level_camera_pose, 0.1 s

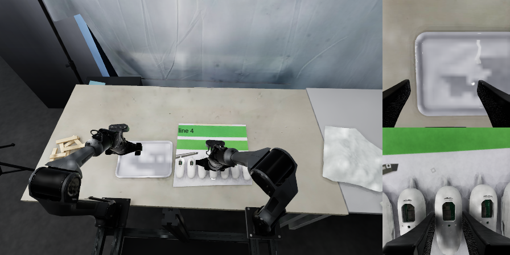R 90 900 385, 2 97 23, 100 0 -7, 36. L -299 844 436, -1 97 25, 100 1 -3, 99. Camera 931, -1 83 55, 100 1 0
R522725346502597523600500493036 L425711359499597525600501497099

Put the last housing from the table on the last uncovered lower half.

R522725346502597523600500493051
